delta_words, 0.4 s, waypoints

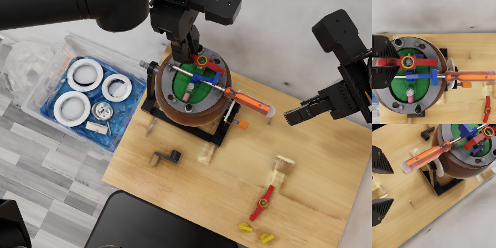R 232 647 175, -25 97 4, 84 19 51, 43. L 6 641 301, 16 98 -8, -45 0 -90, 12. Camera 884, 0 97 23, 100 0 0

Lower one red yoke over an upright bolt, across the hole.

R right 0 open 1 L left 1 down 7 near 1 tipaway 0 close 12
